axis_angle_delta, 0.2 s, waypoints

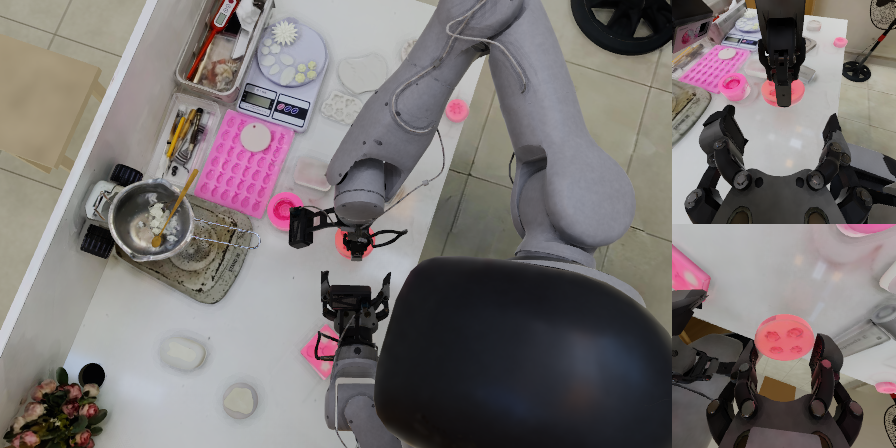R 251 -173 92, -7 20 -98, 33 -92 -21, 77. L 230 -108 110, 31 -89 -35, -94 -33 0, 108. Camera 228 9 1235, 6 -17 -98, -94 -33 0

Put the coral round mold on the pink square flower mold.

right position: -0.1 0.1 0.0; rotation: 0.62 0.60 0.51 0.4; gripper: 6.6
left position: 0.1 -0.2 0.2; rotation: -0.42 -0.75 -0.52 0.3; gripper: 10.7
